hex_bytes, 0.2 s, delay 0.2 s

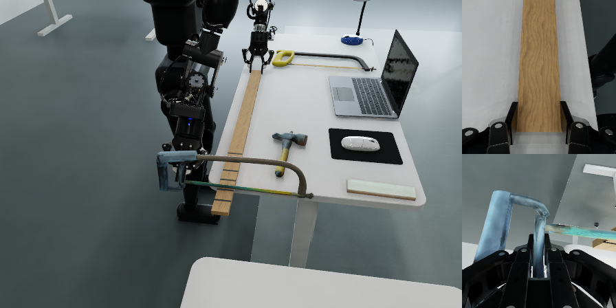R -154 657 711, -20 70 -69, 98 16 -12, 14. L 93 685 1407, -11 79 -60, -99 -1 17, 46. Camera 703, -1 63 78, 100 2 0

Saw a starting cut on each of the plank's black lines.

7FD7EA7F280A7ED808FFF800800800800800800FF7
